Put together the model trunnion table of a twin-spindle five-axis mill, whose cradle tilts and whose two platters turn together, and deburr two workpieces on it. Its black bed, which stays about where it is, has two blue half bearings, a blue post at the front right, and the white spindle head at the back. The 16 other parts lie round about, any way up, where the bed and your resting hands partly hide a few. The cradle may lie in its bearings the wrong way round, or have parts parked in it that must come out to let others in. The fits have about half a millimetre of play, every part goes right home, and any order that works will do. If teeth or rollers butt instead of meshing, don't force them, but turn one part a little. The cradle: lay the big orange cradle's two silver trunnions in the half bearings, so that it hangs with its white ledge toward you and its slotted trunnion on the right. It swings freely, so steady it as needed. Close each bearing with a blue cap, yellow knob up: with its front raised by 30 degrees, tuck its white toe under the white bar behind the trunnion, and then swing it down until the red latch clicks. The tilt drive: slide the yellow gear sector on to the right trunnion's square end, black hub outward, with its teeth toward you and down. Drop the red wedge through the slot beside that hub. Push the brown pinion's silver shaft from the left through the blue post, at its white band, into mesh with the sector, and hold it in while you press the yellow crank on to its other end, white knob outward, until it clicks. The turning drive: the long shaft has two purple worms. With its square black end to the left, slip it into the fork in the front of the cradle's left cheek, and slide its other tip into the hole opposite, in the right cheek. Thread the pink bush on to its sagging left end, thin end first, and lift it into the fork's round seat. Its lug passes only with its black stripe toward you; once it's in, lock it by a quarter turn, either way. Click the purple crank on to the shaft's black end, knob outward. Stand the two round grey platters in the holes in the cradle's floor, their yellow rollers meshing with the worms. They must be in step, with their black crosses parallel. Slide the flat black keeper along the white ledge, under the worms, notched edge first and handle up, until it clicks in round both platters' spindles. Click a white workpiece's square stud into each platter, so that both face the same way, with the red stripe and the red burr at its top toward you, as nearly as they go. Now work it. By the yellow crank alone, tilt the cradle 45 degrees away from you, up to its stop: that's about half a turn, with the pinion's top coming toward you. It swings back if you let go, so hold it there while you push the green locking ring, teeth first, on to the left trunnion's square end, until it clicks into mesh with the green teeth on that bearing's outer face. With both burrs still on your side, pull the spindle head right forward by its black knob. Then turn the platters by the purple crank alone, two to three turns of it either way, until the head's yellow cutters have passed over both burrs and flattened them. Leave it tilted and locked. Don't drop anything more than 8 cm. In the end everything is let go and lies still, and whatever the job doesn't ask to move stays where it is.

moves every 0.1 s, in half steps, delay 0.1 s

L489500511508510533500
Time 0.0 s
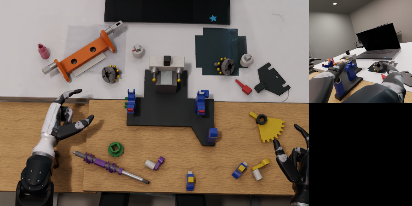C570 R579742317441483579575525561065e565762213 L457752341591506542458496591064e428765241

L475500525516518567500
L464492535522522584500
L462488535524524584500
L468490534522526584500
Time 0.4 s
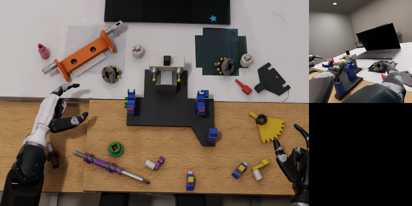C570 R579742317441483579575525561065e565762213 L454753345585541534476473593064e415759247

L466492534522524584500
L468490536522524584500e444440555
L470490534522524584500e456442552
L472488534522524582500
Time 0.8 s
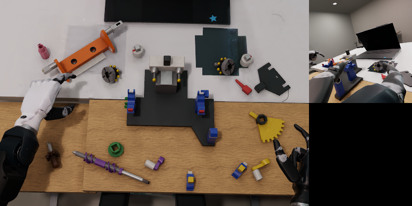C570 R579742317441483579575525561065e565762213 L448754350554578531514456589064e401747257

L470488534522524582500
L470488536520524582500
L470490534520524582500
L472488534520524582500
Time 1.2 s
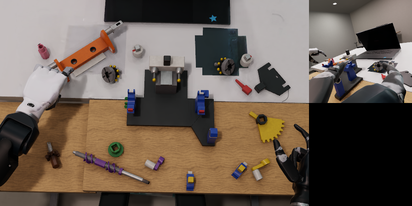C570 R579742317441483579575525561065e565762213 L443754356509592538552463577064e394736266

L472490534520524582500
L474492535519524576500
L474496533519522572500
L478510533512514547500
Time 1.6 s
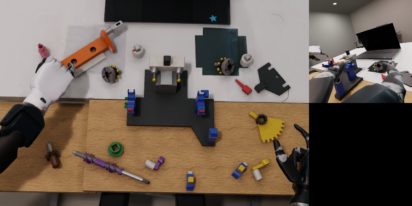C570 R579742317441483579575525561065e565762213 L438754362467579552577491563064e392727273

L484520530505508522500
L490514519501502508500
L499504506
L506498501
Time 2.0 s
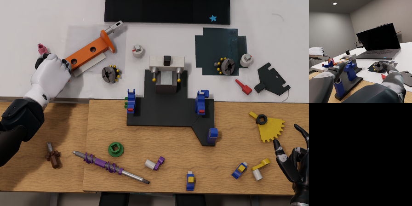C570 R579742317441483579575525561065e565762213 L433757367457571555580501560064e393724276

L504498502
L504498502
L504498502
L502498500
L502498500
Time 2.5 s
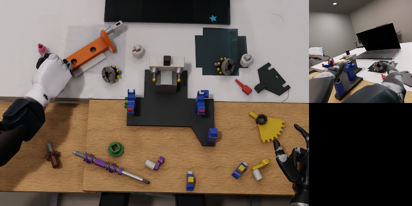C570 R579742317441483579575525561065e565762213 L434757367457571556580502560064e393724276

hold
L495508507
L490516513
L488520516
L488520516
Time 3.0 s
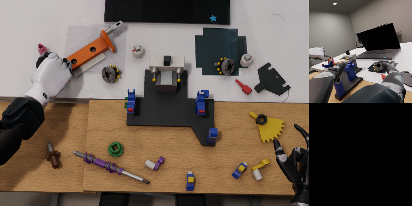C570 R579742317441483579575525561065e565762213 L433759368458571556581501559064e394724277

L495514511
L497508508
L500504504500500498467
L500502502502500498467
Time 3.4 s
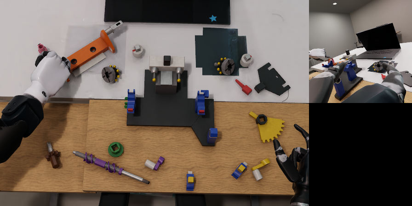C570 R579742317441483579575525561065e565762213 L432761370458571556580501559055e395725277

L500500500500500500487
L500500500500500500488
L500500500500500500488
hold
L498482500
L496464500
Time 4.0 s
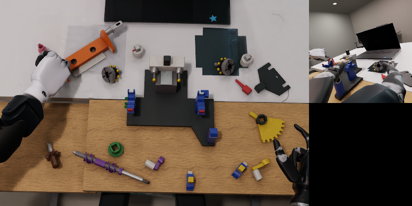C570 R579742317441483579575525561065e565762213 L432761370458571556581501559047e395725278

L498444502
L497428504
L497440508506498497490
L499462508506498497490e493476507
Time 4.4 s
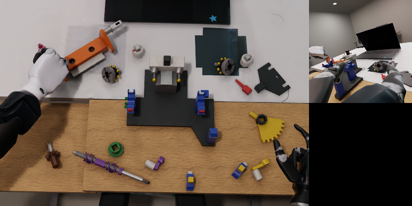C570 R579742317441483579575525561065e565762213 L432755369457572555581503559047e393721278

L499484506e495484505
L497488504
L497484506
L497484506
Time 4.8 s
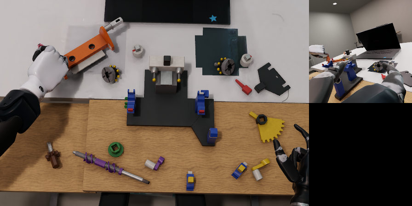C570 R579742317441483579575525561065e565762213 L432753370457572555581503559047e393719279

L498488504
L500492502
hold
hold
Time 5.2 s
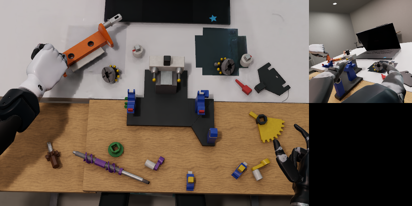C570 R579742317441483579575525561065e565762213 L432752370457571555580502560047e392718279

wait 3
L514472484500514500490
L528446468500526500490
L538426461502532502490
L538420461504530502490
L544430462502530500490e471434497
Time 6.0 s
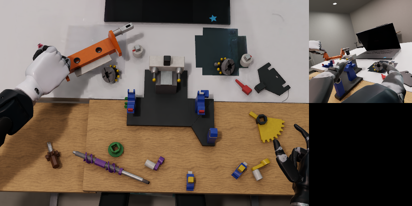C570 R579742317441483579575525561065e565762213 L437742364466572561589502546047e388712278

L548440464502530500490e480434502
L554454467502526504490
L561466468502524502490
L544484479500516500490
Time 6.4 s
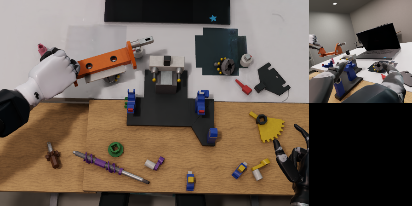C570 R579742317441483579575525561065e565762213 L447732357478571567595501530047e384703278

L548494480500514500490e508474515
L562498476500516502490e515472522
L558496479500516502490
L558494483500516500490
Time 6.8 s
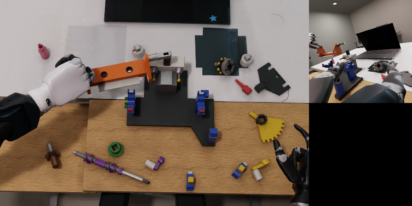C570 R579742317441483579575525561065e565762213 L456730353484571568598502521047e386699281

L566500480500516500490
L560504479500514500490
L566504476500516500490e525488525
L568504478500516500490e530484531
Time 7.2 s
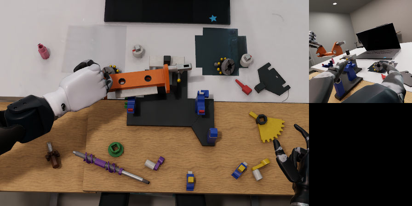C570 R579742317441483579575525561065e565762213 L467730349490571570599502512048e390699284

L560498481500514500490
L560498481500514500490
L552502484500512500490
L548504484500512500490
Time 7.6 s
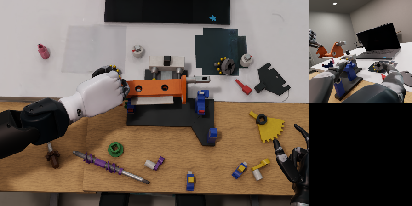C570 R579742317441483579575525561065e565762213 L477730346496571570600502504048e394697289

L539504487500510500490e520490516
L527512491500506500490e516490512
L519516494
L515518494500506500490
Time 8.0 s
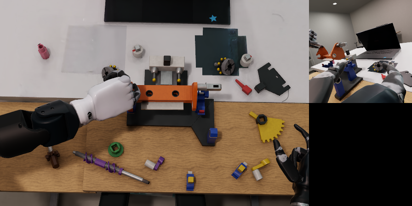C570 R579742317441483579575525561065e565762213 L483731344499571570600502500048e397697291

L511518495
L506522497
L502524500
L502524500498500500490
